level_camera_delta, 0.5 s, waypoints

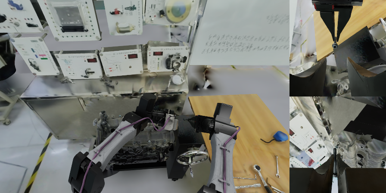R 230 624 435, -12 71 69, -18 67 -72, 5. L 149 592 420, 96 27 3, -16 66 -73, 35. Camera 888, -1 72 70, 100 1 0

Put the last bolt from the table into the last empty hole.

R492486496505498501495 L526496500508508495501
